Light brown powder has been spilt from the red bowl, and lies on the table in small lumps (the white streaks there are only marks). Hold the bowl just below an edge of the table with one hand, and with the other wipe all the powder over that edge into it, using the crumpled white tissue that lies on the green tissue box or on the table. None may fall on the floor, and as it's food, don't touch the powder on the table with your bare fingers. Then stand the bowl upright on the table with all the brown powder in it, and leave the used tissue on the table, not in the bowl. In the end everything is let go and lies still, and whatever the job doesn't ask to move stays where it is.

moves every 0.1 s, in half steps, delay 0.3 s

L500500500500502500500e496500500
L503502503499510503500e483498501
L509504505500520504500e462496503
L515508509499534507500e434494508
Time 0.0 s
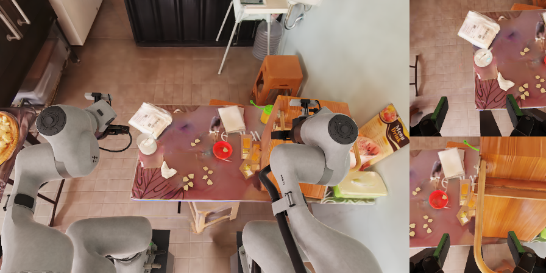C558 R580682364501587548600499501085e565639214 L419681367501587549600500499086e433638217

L519512514498548510500e405492516
L526520520496560512500e381488526
L530526526497572514500e365486541
L535534533496580517500e353484557
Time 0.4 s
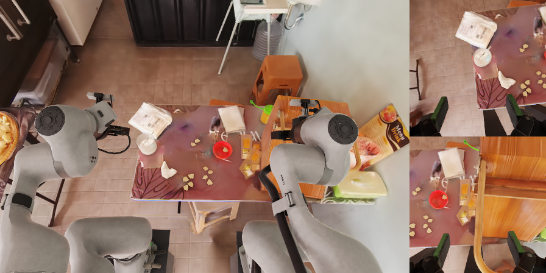C558 R580682364501587548600499501085e565639214 L419682367503587549599503490086e428638217

L538544538498588520500e348484576
L540556544498594522500e347484596
L546570548499600524500e351486616
L550584548497606525500e359486635
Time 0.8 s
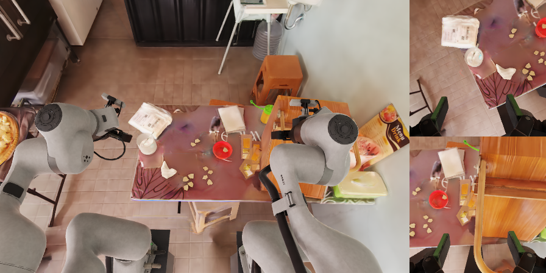C558 R580682364501587548600499501085e565639214 L424687369513589545589509455086e411638221

L554598547498610527500e370488651
L558610545499612529500e386492664
L560622540500612530500e405494674
L561630533500614530500e425496679
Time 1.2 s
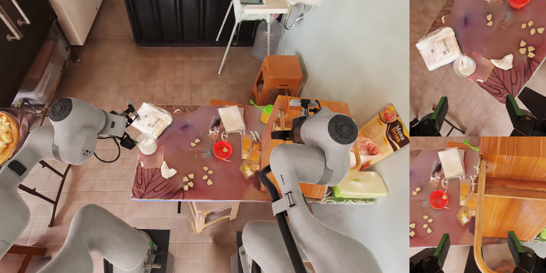C558 R580682364501587548600499501085e565639214 L431699374523591534553517417086e389637235

L559636527500612530500e447498680
L554638521500612530500e465498677
L547638515500608530500e485500671
L541632509499604529500e500500660
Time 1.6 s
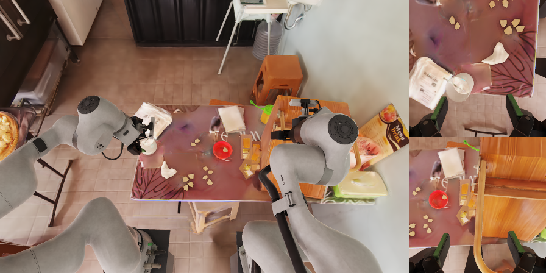C558 R580682364501587548600499501085e565639214 L441719377526595518496519402086e374638259

L532624504501600528500e514500648
L523614503500592526500e522498632
L514602503502584525500e531498615
L508588503501574523500e533496599
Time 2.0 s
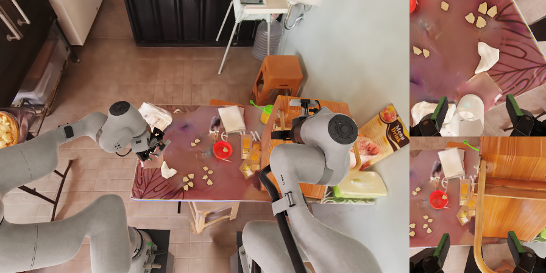C558 R580682364501587548600499501085e565639214 L450741375519598503443514419086e369639282

L502572506501562519500e534496581
L498554510502548516500e531494563
L495536513503534512500e525494544
L492520516504520509500e518494527
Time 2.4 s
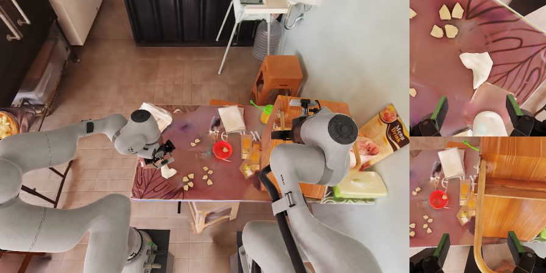C558 R580682364501587548600499501085e565639214 L453756372509600496414506450086e371640298

L492508518503512507500
L492504518504508505500
L494504518504506505500
L494504516504504505500
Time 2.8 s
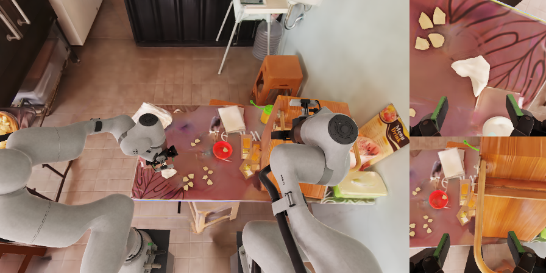C558 R580682364501587548600499501085e565639214 L454762371504600495407502464086e374640304

L496502512
L499502509
L500500504
hold
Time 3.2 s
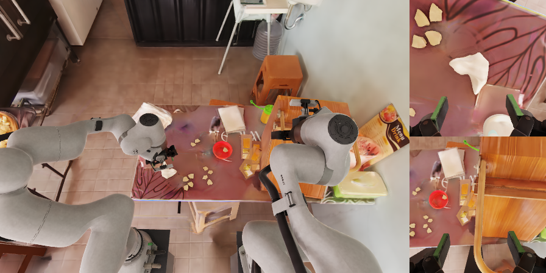C558 R580682364501587548600499501085e565639214 L453762373502600496406501466086e374640305

hold
hold
hold
hold
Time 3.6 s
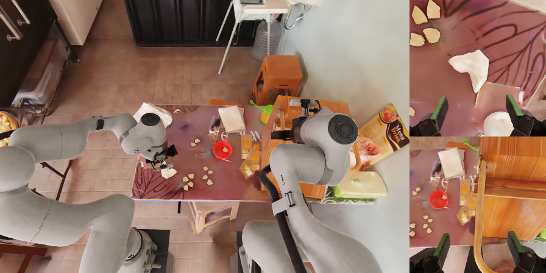C558 R580682364501587548600499501085e565639214 L453762374501600497406500467086e375639306

R486502502495492498460
R471504503491484495460
R448506504484472494460
R431504507478462490462
R424502510476456488472
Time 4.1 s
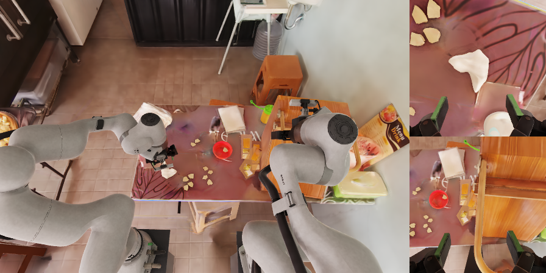C558 R579683364500588548600499502078e565638215 L453762374501600497406500467086e375639306

R423502513474454489481
R426504516471454488491
R428508515471452488500
R431510516471452488500
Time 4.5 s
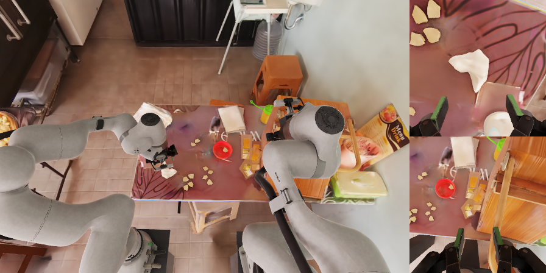C558 R569685364497592540598495519040e571635219 L453762374501600497406500467086e375639306

R431512516471452488500
R433516517470454491500
R435518516470454491500
R440520516470454491500
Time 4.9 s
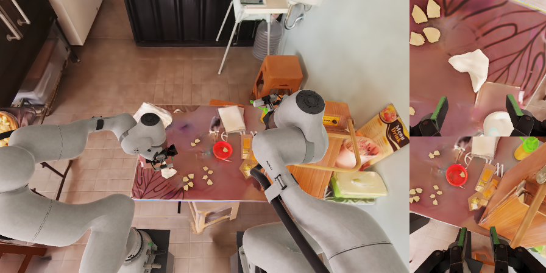C558 R559688365495596527590493542035e576627228 L453762374501600497406500466086e375639306

R442522516472452490500
R444526517472452490500
R446530516474452489500
R447538518482454484500
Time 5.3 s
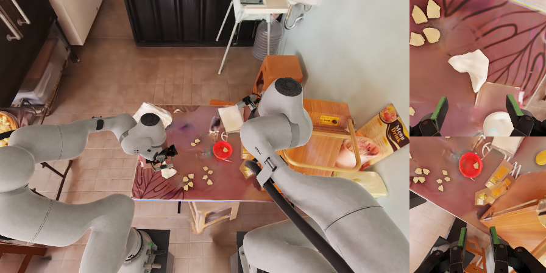C558 R550692366497599513578494562035e577620240 L453762374501600497406500466086e375639306

R449544519493454477500
R454550519500454474500
R460554523507454471500
R467562525510454472500
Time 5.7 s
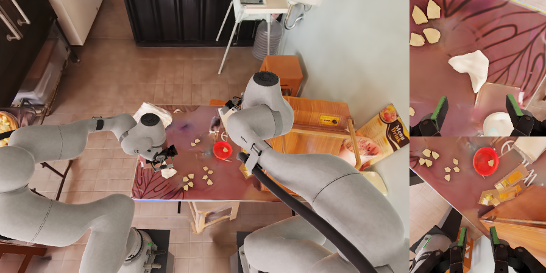C558 R542698367501600502561498579035e576615252 L453762374501600497406500466086e375639306

R473572524512454471500
R479580522510452472500
R481584521510452472500
R485588521511452474500
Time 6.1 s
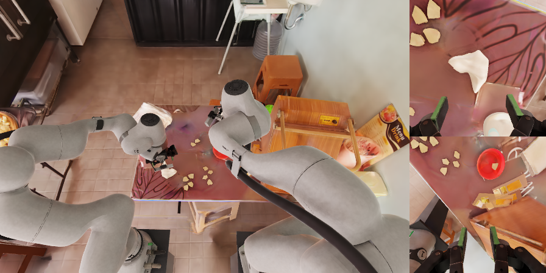C558 R536707369515599505541489590035e572612259 L453762374501600497406500466086e375639306

R489592520511454474500
R494566516508466482500
R494566516508468482500
R495568519509466481500
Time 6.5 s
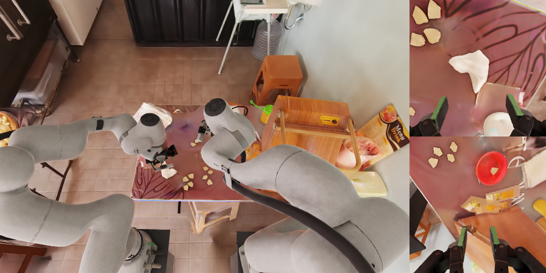C558 R533720372527595514517481597035e568611266 L453762374501600497406500466086e375639306

R497554519509474485500
R495566515508472484500
R493572520510468483500
R494558518510476487500
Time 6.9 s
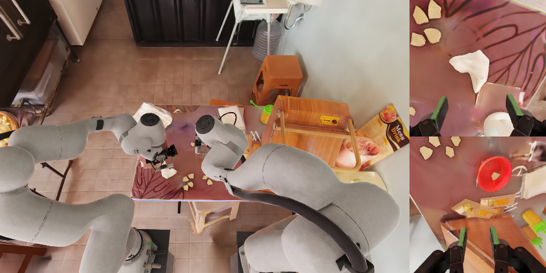C558 R532731373534591522497478597035e564611272 L453762374501600497406500466086e375639306

R491568515509474485500
R492570516509472485500
R491560515508476488500
R490560513506478489500
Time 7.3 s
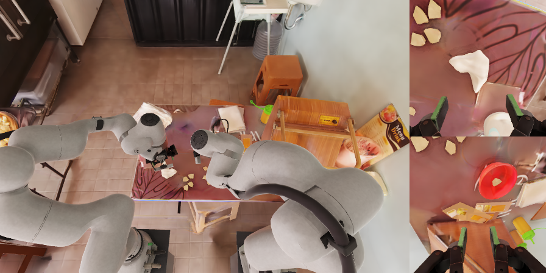C558 R532741375538587530480476595035e560611280 L453762374501600497406500466086e375639306

R490552513505480491500
R488546518508482492500
R488538518507484495500
R486530519506488498500
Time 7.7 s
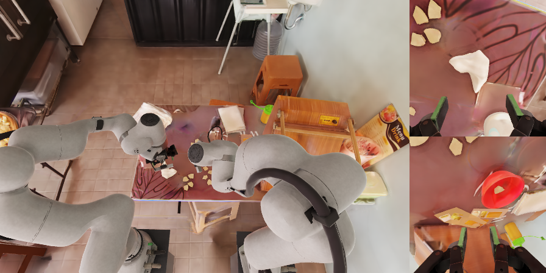C558 R532750376541583538465476590035e557612288 L453762374501600497406500466086e375639306

R488524518506490498500
R488518518506492498500
R490518517506492498500
R490516517506494498500
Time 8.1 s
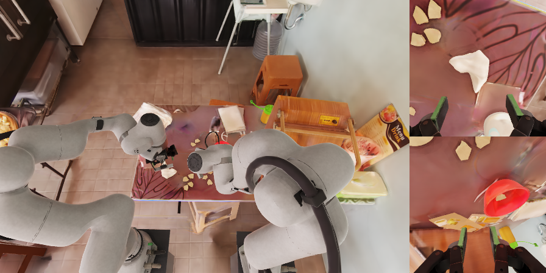C558 R532756376542580543456477587035e554613295 L453762374501600497406500466086e375639306

R492516516506494498500
R492512516506496498500
R494506516506498500500
R495500515506500500500
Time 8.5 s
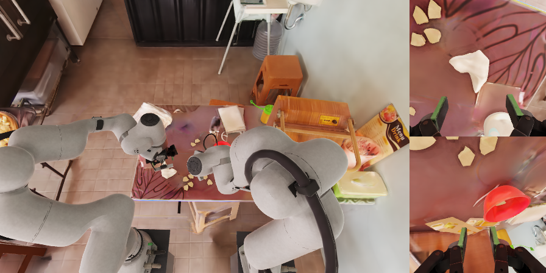C558 R531760377542579545451478584035e553614298 L453762374501600497406500466086e375639306

R495494515506500500500
R497492514506500500500
R497492514506500500500
R498494512
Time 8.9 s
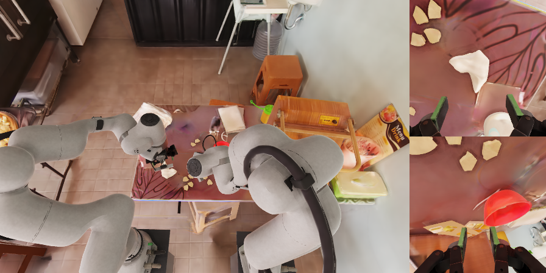C558 R530762377541579546449478583035e552615301 L453762374501600497406500466086e375639306

R500496506
hold
hold
hold
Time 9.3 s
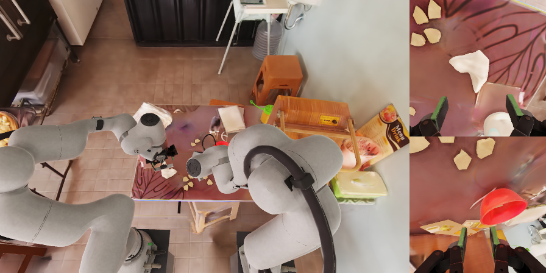C558 R530761379541578548449476583035e552615301 L453762374501600497406500466086e375639306

hold
hold
R505512511 L501520502500500500487
R510524524 L504542505499500498487
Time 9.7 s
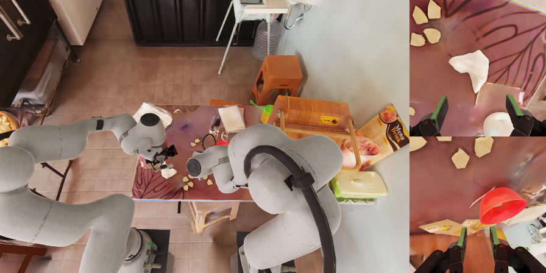C558 R530761379541577548449476583035e552615301 L453762374501600497406500466086e375639306

R516534532 L506558504497500499489
R519542535 L511566506
R520546533 L515566511
R519546529 L515564515
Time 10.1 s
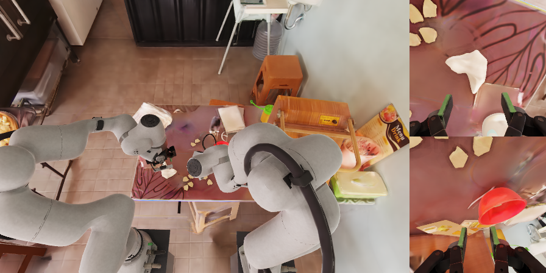C558 R531762380541577549449475582035e552616303 L452765373500600497406499466073e375640307

R514538522 L513552516
R510532518 L511544517
R505524513 L510534518
R505518511 L510528518
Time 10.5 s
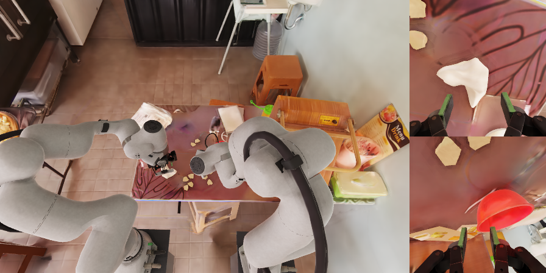C558 R534767385542577549449476582035e551619310 L452774372500600495406498467073e376643313

R503512507 L510520518
R504508505 L510512518
R503506501 L510508518
L509506516
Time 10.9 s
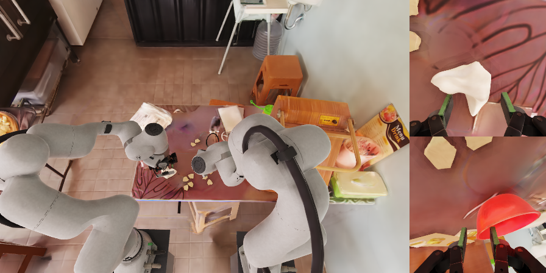C558 R535770387542577548449476583035e551621314 L452779372500600495406498467073e376645316

L509506516
L509506516
R500502500497500503464 L505506513503500497460
R497502499499500503464 L504504509502500499460
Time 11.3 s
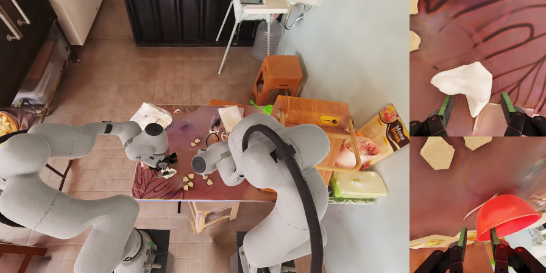C558 R535771387542577548449476583035e551621314 L453779372500600495406499466073e376646317

R496500500499500503466 L502502504502500499460
R495500498500498500476 L499500503500500500460
R496498500500498500486 L498500501500500500460
R497498499500498500494 L497500499500500500460
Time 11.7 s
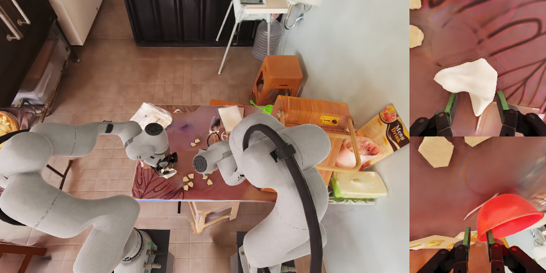C558 R536771387542577548450476583019e551621315 L454780374502600496406500466056e376646318

R500498500500500500495 L497500499500500500460
R502498499500500500495 L499500498500500500460
hold
hold
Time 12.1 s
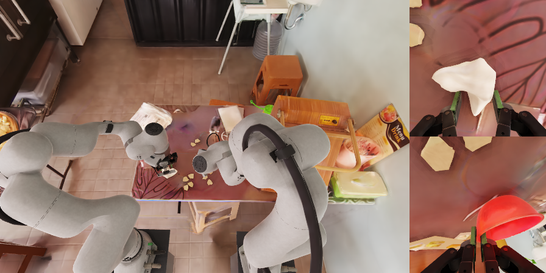C558 R535771387541578548450476583005e551621314 L454780374502600496406500466048e376646318

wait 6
R502482499 L499472498
R502464499 L499446498
R502448499 L497418497
R503436497 L490402491
R507432491 L484404487496504506490
R507430486 L482410484496504506490
R508448484 L485440480494504507490
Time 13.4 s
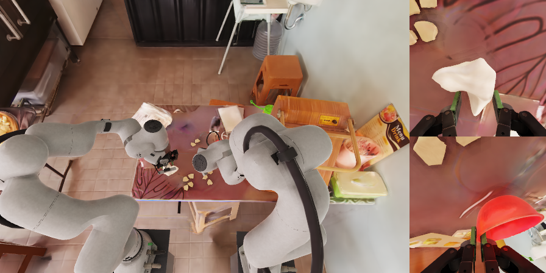C558 R534768389540577549449475582005e551620312 L456773376504600498406503465048e376644315

R508466482 L489466479493504505490
R508484482 L491486478493504505490
R508494482 L492494480493504503490
R505496487 L492494482493502503490
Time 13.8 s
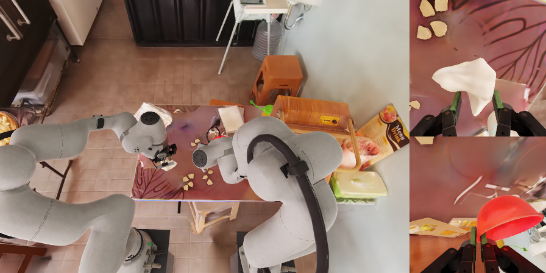C558 R534760390540577549449474582005e553617306 L455761377503600499406503465048e375640307

R501496493 L491492484494502502490
R502496499 L494494490
L493496494
R503500503 L496498495
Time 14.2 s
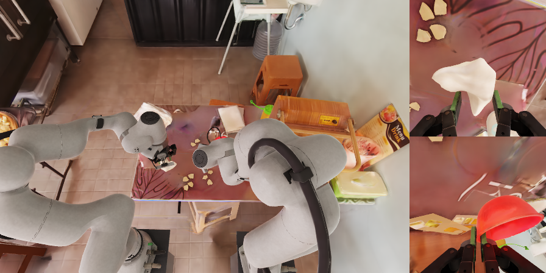C558 R535759387541578548449476583005e554616303 L454761375503600498406502466048e375639306

hold
hold
hold
hold
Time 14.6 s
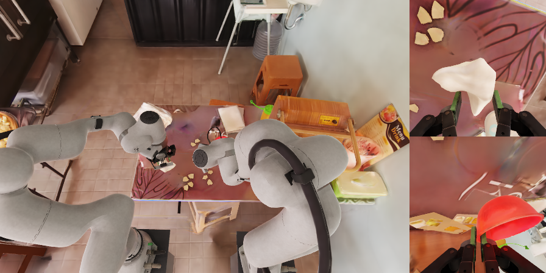C558 R535759387541578548450476583005e554616303 L453760374502600497406501466048e375638305

hold
R486502476
R473502451
R461502427
R456496414504500498495
R457492412
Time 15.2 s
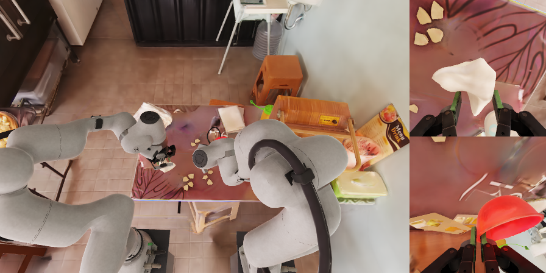C558 R534759386541578547449476583005e554616302 L453760374502600497406500467048e376638305

R470490434506502500495
R473488435506502500495
R472490434506502500495
R466490423506502500495
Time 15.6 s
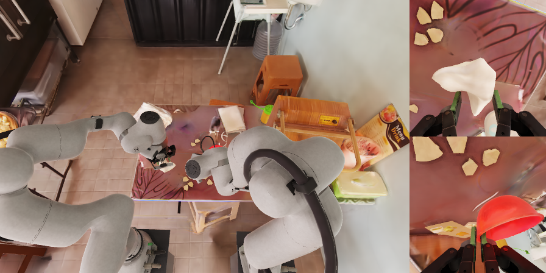C558 R527761374540579547447478582005e552615298 L453760374502600497406500467048e376638305

R470490439506502500495
R469490435509502501495
R467490431509504501495
R463492422507504501495
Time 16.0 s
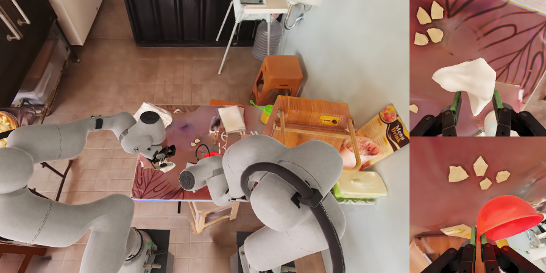C558 R522761364539579547446479582005e551614294 L453760374502600497406500467048e376638305

R470492439507502501495
R469492437507498501495
R468492433507496501495
R463492422507494501495
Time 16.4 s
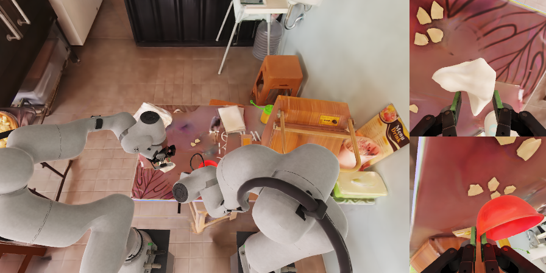C558 R517761353539579547446479581005e550613289 L453760374502600497406500467048e376638305

R470490439509494501495
R469490437509490501495 L507500506502502499490
R468492433507488501495 L515502509504504500490
R461494423507484501495 L521502513507506501490
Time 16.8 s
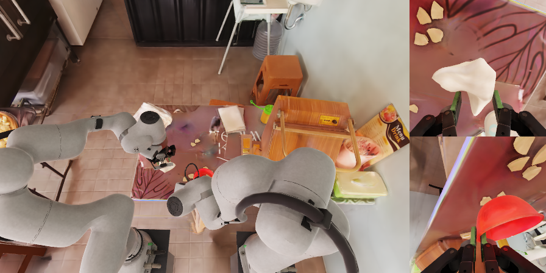C558 R512762342537579548443479579005e549613285 L453760374502600497406500467048e376638305

R468492440507488501495 L521502513507506501490
R468492438508486503495 L525504518510506502490
R466492434508486503495 L527506523512508504490
R461494423506482504495 L531508528515508505490
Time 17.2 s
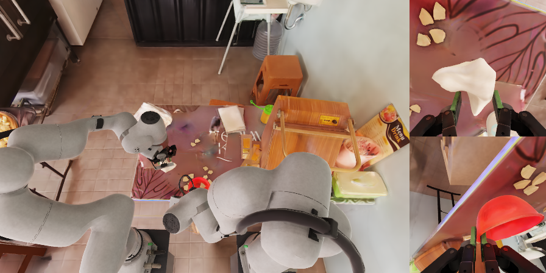C558 R507762332534579552436479574005e548612282 L455760374502600497405501468048e376638305

R469494437506486504495 L524508527512506504490
R469502437506484504495 L528510530515508505490
R466510434506482504495 L530510535519510505490
R463518427506478504495 L535510537519512505490
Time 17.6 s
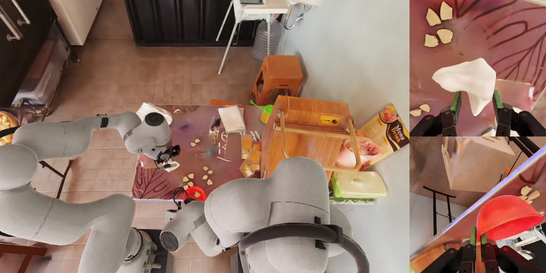C558 R502763321528579555429479567005e548612278 L459760376503600501404503471048e377638308

R464544435506474504495 L545510540522514506490
R470570450505470502495 L553510545525516507490
R478570468501480502495 L542508539522512506490
R485586480498484501495 L545508540522512506490
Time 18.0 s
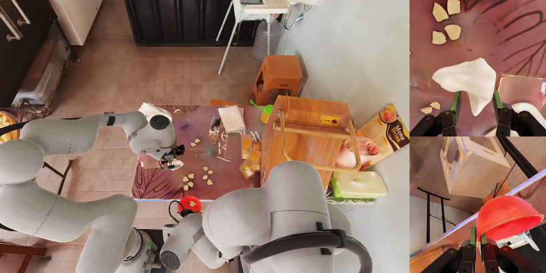C558 R498764312521578559422477558005e546613277 L465761379503600507403505476048e380638312

R482594492499482503495 L546508544524514505490
R480582500500486504495 L536508539521512504490
R482594499499486503495 L534512536521512504490
R482600499499484503495 L534514534521512504490
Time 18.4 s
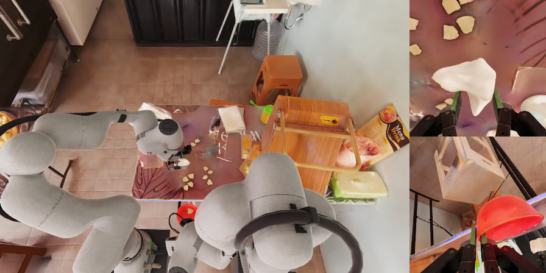C558 R497773308512577563414477545005e537617285 L473762383502598518401505484048e386637319

R480586500500486504495 L525512529519510503490
R483586507500486504495 L524522522514508503490
R484584518500486504495 L522530521512506502490
R484568535500490506495 L517540515510504502490
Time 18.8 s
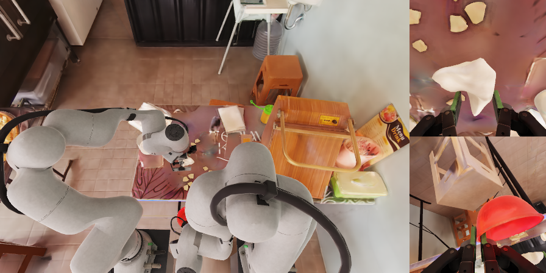C558 R497782308507577563410478538005e528622295 L478763386502597525401505490048e390638323

R486552545500496506495 L515546511507502501490
R484534535 L512534508
R484520535 L512528508
R483514533500500506495 L510522509
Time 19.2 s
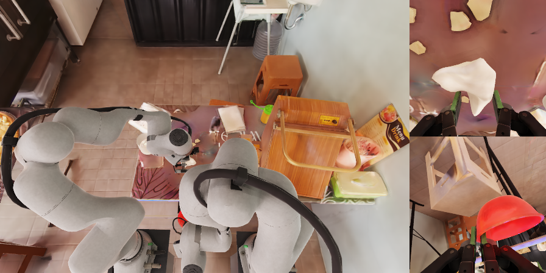C558 R497791312503578563408478531005e520629302 L480768388501596529400504492048e393639327

R486512534 L509520507
R489512526 L509518507
R488512524 L511516506
R489510520 L511514506
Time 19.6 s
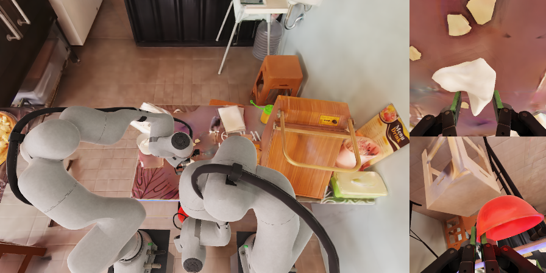C558 R497793317503577564408477531005e520631305 L480771387500596530400503492048e395640330

R487510521 L511514506
R488508522 L511514506
R488508522 L511514506
R487508521 L511512506
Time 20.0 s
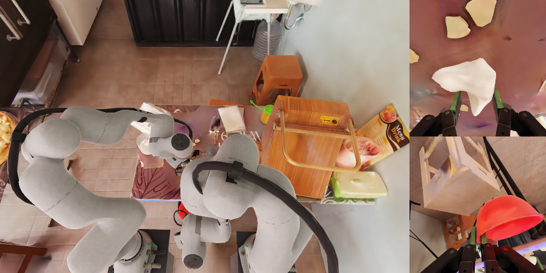C558 R497793320503577564408477532005e520631306 L480773387500596530400503492048e395641331

R486508514 L509510507
R487508510 L510508509
R487508505497496503495 L510508509
R486508504497496503495 L509506507
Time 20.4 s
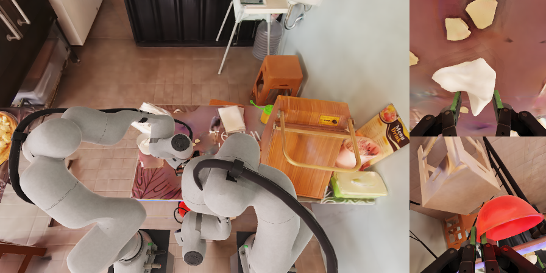C558 R497793322503576564408476532005e521631307 L480774387501596530400503492048e395642331

R486508504 L508504503
R486508504 L504504500
R489506505
R492506501
